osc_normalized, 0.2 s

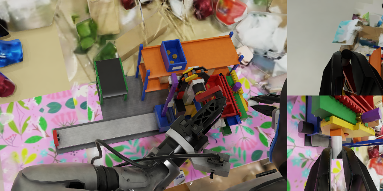R 233 -194 80, 60 58 -55, 70 -5 71, 13. L 200 -49 217, 46 -86 23, -2 -27 -96, 12. Camera 20 194 715, 40 -21 -89, -28 -95 10

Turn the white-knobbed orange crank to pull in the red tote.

[0.000, 0.000, -0.012, 0.000, 0.000, 0.000, 0.80, 0.000, -0.011, -0.015, 0.000, 0.000, 0.000, 0.83]
